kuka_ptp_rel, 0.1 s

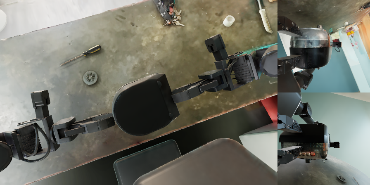R joints -52 -86 72 -121 -113 35 53, 266 -105 150, -9 100 2, 38 5 -92, 37. L joints -29 81 -47 -120 112 40 -47, 267 88 135, -11 -99 1, -38 5 92, 52. Camera 167 39 653, 28 -10 -96, -33 -95 0

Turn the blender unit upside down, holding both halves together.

R: PTP_REL {A1 0.23, A2 1.69, A3 0.77, A4 2.52, A5 -2.39, A6 3.16, A7 -1.16}
R: GRIP(32.7)
L: PTP_REL {A1 -0.17, A2 -1.88, A3 -0.96, A4 2.62, A5 2.85, A6 3.62, A7 2.06}
L: GRIP(47.0)
